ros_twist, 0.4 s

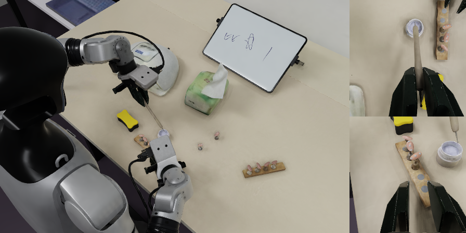R 221 -55 29, 36 79 -50, 91 -42 -1, 20. L 294 47 109, -2 -45 -90, -100 5 0, 8. Camera -57 -358 739, 46 39 -80, 63 -77 -1

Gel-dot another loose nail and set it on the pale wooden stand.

right_twist: {linear: {x: 0.110, y: -0.189, z: 0.008}, angular: {x: 0.01, y: -0.03, z: 0.02}}
right_gripper: {position: 0.027}
left_twist: {linear: {x: 0.001, y: 0.000, z: -0.020}, angular: {x: 0.00, y: 0.01, z: 0.00}}
left_gripper: {position: 0.000}
